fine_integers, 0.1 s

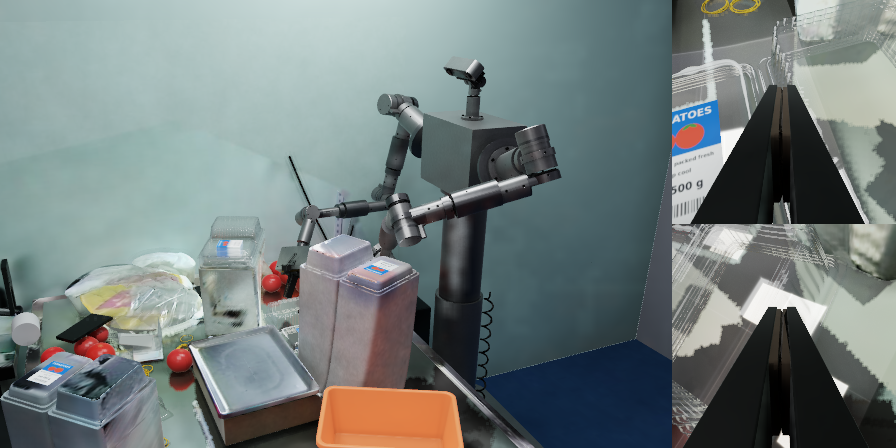R 507 -139 65, 45 52 -72, 50 -82 -28, 0. L 493 -13 62, 78 -9 -62, -18 -98 -7, 0. Camera 976 1617 969, -32 -88 -34, -94 34 0
50664,-13889,6539,-25019,-5593,-8308,0,49349,-1325,6173,28019,-2951,13574,0

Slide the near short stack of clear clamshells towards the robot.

50710,-13283,6464,-25014,-5605,-8358,0,49348,-2066,5907,28031,-2940,13515,0
